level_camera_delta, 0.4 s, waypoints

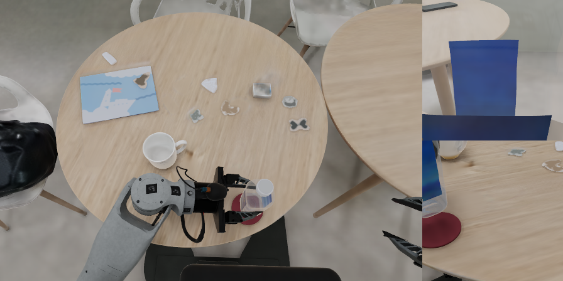R 383 544 71, -75 45 48, 55 3 83, 82. L 114 607 121, 97 26 2, 2 0 -100, 57. Camera 759, 0 91 41, 100 0 0

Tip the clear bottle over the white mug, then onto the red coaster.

R500500500500500500500 L500529500500500500459
